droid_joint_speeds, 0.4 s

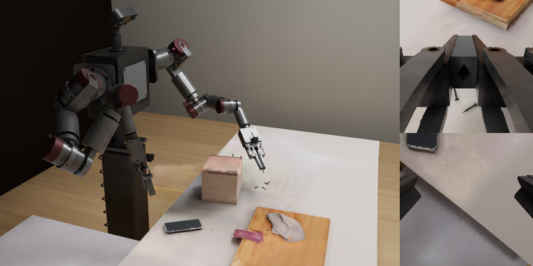R joints 136 -27 -88 -122 84 131 12, 313 -470 204, 29 -1 -96, 63 -75 20, 82. L joints 48 88 -56 -66 -33 41 7, 590 70 116, 53 -65 -54, -78 -62 -1, 0. Camera 933 -1681 912, -32 88 -34, 94 34 0

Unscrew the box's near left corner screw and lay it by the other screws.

[0.00, 0.00, 0.00, 0.00, 0.00, 0.00, 0.00, 0.00, 0.11, 0.27, -0.32, 0.52, -0.01, -0.30, 0.56, 1.00]
